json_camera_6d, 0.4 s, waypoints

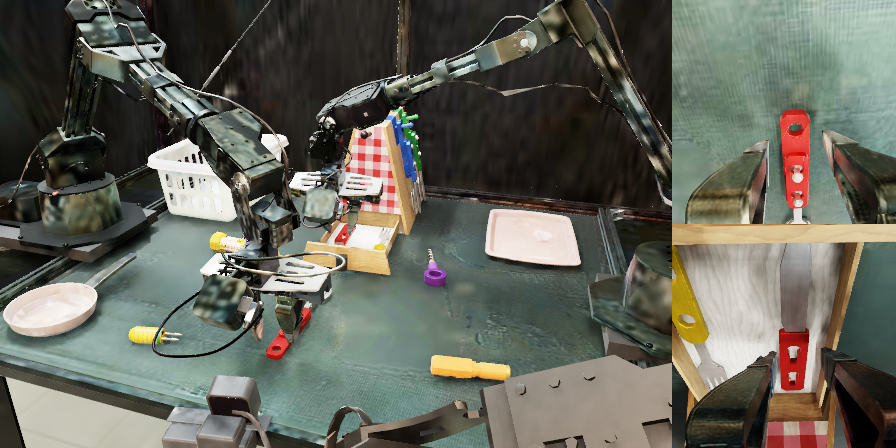R 7 4 978, 6 80 60, -97 -10 23, 30. L -75 134 695, 3 89 46, -94 -13 31, 35. Camera 432, 0 -92 -40
{"right": {"position": [0.007, 0.004, 0.978], "rotation": [-0.241, 0.593, -0.768, -0.969, -0.100, 0.227], "gripper": 0.030}, "left": {"position": [-0.075, 0.134, 0.695], "rotation": [-0.337, 0.437, -0.834, -0.941, -0.132, 0.310], "gripper": 0.035}}

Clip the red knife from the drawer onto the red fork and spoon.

{"right": {"position": [0.010, 0.019, 0.989], "rotation": [-0.249, 0.592, -0.766, -0.967, -0.101, 0.236], "gripper": 0.029}, "left": {"position": [-0.074, 0.149, 0.703], "rotation": [-0.330, 0.438, -0.837, -0.944, -0.127, 0.306], "gripper": 0.036}}
